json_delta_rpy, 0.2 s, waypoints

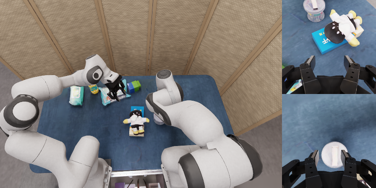R 336 -216 205, -6 -19 -98, -94 33 0, 45. L 434 85 179, -36 -44 -82, -82 56 5, 58. Camera -101 -17 1158, 49 -3 -87, -5 -100 1

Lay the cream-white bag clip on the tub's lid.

{"done": true}
